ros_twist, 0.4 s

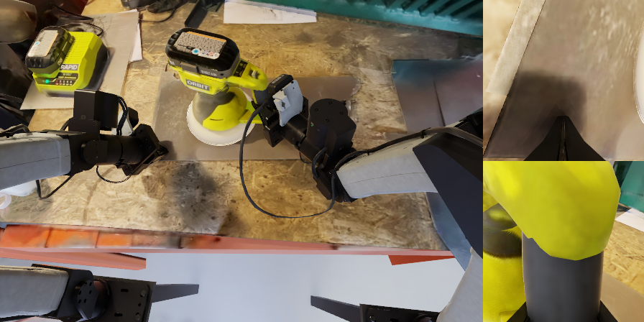R 412 13 100, 71 68 -15, 70 -71 11, 29. L 319 240 16, 44 -32 -84, 46 -72 52, 0. Camera 58 3 559, 42 8 -91, 9 -99 -4

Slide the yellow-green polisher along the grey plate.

right_twist: {linear: {x: -0.001, y: -0.080, z: 0.004}, angular: {x: 0.01, y: 0.00, z: 0.01}}
right_gripper: {position: 0.024}
left_twist: {linear: {x: 0.000, y: 0.000, z: 0.000}, angular: {x: 0.00, y: 0.00, z: 0.00}}
left_gripper: {position: 0.000}
